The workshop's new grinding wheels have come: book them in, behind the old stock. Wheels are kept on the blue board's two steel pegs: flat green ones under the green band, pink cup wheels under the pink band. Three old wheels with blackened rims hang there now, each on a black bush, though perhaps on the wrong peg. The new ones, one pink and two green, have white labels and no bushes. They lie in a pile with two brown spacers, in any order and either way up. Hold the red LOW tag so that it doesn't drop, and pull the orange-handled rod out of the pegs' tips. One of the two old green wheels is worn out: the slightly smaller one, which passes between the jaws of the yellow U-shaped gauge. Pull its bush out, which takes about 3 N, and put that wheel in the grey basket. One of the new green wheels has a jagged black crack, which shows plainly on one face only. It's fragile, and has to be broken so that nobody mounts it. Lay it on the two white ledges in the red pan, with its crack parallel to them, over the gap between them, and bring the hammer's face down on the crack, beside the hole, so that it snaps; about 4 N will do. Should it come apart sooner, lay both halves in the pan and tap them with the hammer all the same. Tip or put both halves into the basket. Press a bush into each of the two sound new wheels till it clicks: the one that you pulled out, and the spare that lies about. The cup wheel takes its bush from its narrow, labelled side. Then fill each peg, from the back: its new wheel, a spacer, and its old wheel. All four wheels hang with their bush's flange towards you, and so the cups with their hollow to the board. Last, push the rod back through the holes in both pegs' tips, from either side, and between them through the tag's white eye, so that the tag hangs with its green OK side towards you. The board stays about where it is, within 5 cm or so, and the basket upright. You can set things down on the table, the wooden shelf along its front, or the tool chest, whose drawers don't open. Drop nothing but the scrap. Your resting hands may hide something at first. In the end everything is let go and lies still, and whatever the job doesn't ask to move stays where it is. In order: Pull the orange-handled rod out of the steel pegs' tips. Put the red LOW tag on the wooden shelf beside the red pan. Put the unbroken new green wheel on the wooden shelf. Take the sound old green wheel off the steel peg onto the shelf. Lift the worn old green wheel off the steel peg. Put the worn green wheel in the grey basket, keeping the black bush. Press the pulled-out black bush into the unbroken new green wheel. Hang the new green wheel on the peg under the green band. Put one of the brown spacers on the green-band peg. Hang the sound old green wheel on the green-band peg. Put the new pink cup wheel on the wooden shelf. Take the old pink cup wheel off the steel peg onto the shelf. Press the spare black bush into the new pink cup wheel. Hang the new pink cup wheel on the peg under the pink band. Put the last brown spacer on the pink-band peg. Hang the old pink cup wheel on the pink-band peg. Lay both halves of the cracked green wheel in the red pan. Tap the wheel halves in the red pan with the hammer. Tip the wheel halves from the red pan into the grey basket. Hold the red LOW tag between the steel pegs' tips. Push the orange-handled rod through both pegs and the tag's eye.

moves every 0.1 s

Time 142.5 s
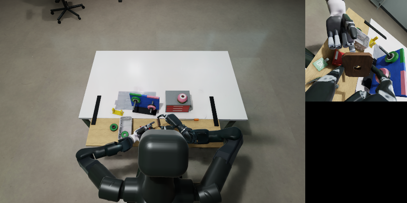C558 R509765375420558515477448582052e607731337 L499769374584453528522576561085e401768319

L507500499497498496500e512520493
L504500498498499497500
Re497493503 L502500499
Re497494503
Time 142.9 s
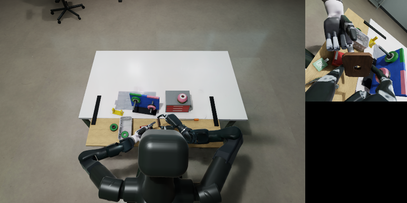C558 R509765375420558515477448582052e607730337 L500769374582452531523577560085e404772318

hold
hold
hold
hold
